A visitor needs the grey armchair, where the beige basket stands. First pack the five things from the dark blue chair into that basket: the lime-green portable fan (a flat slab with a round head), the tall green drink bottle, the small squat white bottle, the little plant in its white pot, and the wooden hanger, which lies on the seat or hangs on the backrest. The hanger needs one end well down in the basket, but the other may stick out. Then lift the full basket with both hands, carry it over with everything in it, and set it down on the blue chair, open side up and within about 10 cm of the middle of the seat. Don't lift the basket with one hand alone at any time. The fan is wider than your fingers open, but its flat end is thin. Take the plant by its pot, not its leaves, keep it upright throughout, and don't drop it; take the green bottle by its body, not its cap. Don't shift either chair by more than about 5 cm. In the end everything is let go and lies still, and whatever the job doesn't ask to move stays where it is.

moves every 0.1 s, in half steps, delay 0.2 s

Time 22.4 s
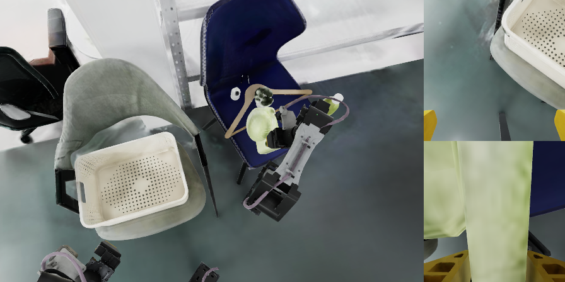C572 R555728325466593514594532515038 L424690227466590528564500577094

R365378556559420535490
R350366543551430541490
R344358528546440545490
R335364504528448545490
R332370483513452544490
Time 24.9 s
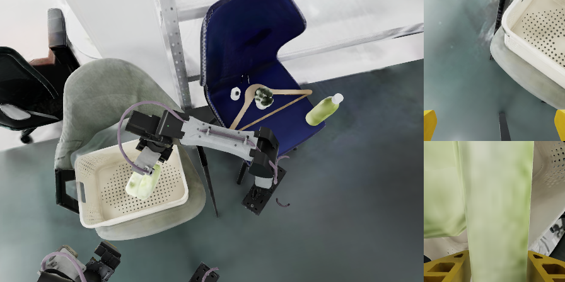C572 R450716308464593491413470538038 L424690227466590528564500577094

R488510496
R487486494
R485472493497500510490
R485468493497502510490
R485472493497502510490
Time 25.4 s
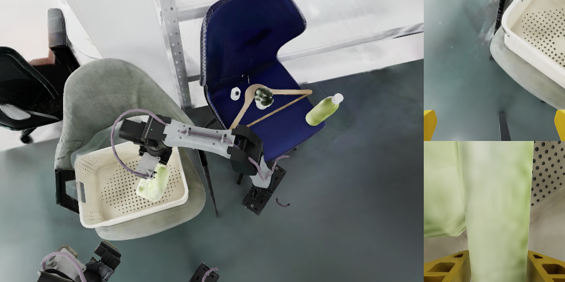C572 R452729308481598491407485533038 L424690227466590528564500577094

R485474493497502510490
R486476492497502510490
R486476492497502510490
R486476492497502510490
R487476494497502510490
R487476494497502510490
R487476494497502510490
R487478494495502509490
R488478493495502509490
R491482492495502509490
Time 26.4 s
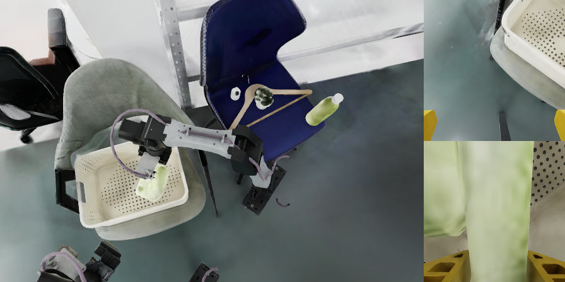C572 R451728308481598491407484532038 L424690227466590528564500577094

R493486492495502506490
R493486492495502506490
R493486492495502506490
R493486492495502506490
R493486492495502506490
R495486493495502506490
R495486496498500506490
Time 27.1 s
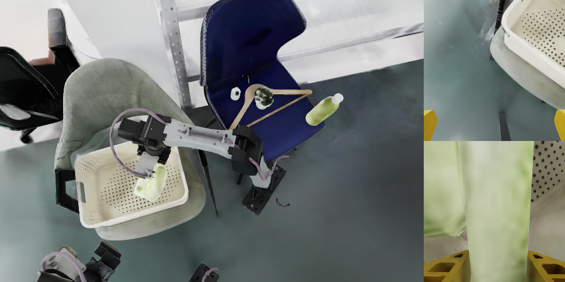C572 R450727308479597491407483533038 L424690227466590528564500577094

R497488497
R498488499
R498488499
R498488499
R498488499
R498488499
R498488499
R498488499
R498488499
R500488500
R500490500
R500490500
R500490500
R500490500
R500490500
R500490500
R500492500
R502494501
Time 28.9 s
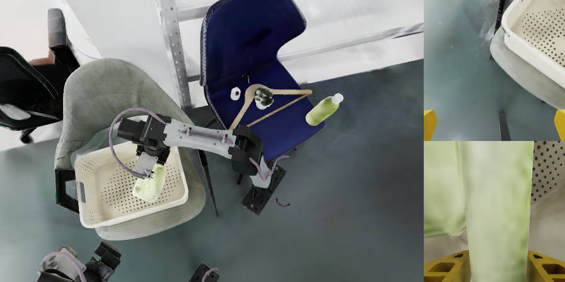C572 R450726307478597489407482533038 L424690227466590528564500577094

R503496500
hold
hold
hold
hold
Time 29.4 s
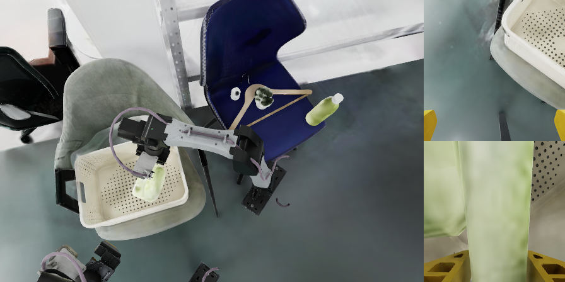C572 R450725307477597490407481533038 L424690227466590528564500577094

hold
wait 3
R502504501
R508526499496498486490
R514550496494498475490
R518572497493496464490
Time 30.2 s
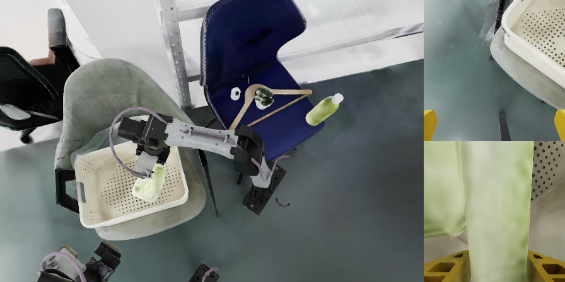C572 R450725307476597490408481533038 L424690227466590528564500577094

R514590498493494458490
R511596499493494464490
R508592499494492472490
R510576500498494480490
R513570500499494482490
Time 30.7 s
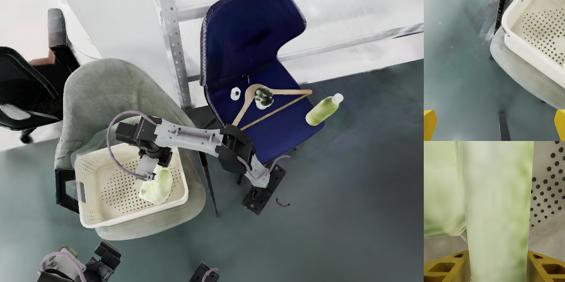C572 R453735306494599485405499533038 L424690227466590528564500577094

R511552499500496484490
R508536499500496487490
R508532499499496489490
R509532502499496489490
R509532502499496489490
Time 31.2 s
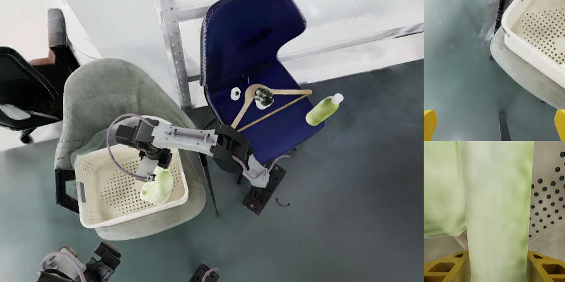C572 R453739306496599485405501532038 L424690227466590528564500577094

R509532502499498489490
R509532502499498489490
R509532502499498489490
R509532502499498489490
R509532502499498489490
R509530502500498490490
R507522501499498492490
R507512501501498496490
R506510502
R507510501
R507510501
R507510501
R507510501
R507510501
R507510501
R507508501
R506508502
R506508502
R506508502
R506508502
R506508502
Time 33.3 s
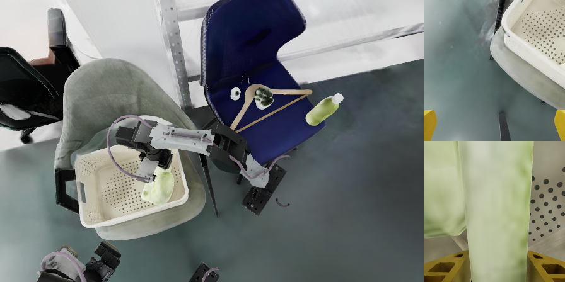C572 R453742306499599484405504531038 L424690227466590528564500577094

R506508502
R506506502
R506506502
R503506503
R503506503
R503506503
R503506503
R503506503
R503506503
R503506503
R503506503
R503506503
R503506503501500496514
R503504503501500496510
R503504503503500497509
hold
R497496503
R496496502
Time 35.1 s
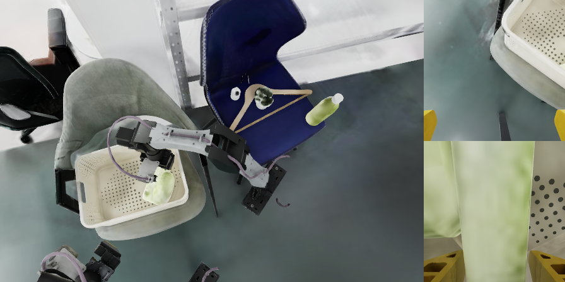C572 R454743306501599484405506530048 L424690227466590528564500577094

R497470513
R497446526506502499500
R499394533503508513500
R500356536499516527500
R534354560491536539500
